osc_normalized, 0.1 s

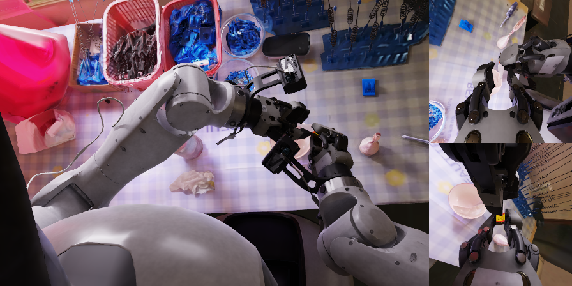R 297 -186 112, 81 22 -55, 56 -57 60, 18. L 302 -154 131, -8 -76 -65, -87 -26 41, 24. Camera 136 -181 861, 18 27 -95, 4 -96 -26

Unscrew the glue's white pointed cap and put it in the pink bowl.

[0.000, 0.000, 0.000, 0.000, 0.000, 0.000, 1.00, 0.000, -0.001, -0.004, 0.003, 0.003, 0.000, 0.67]
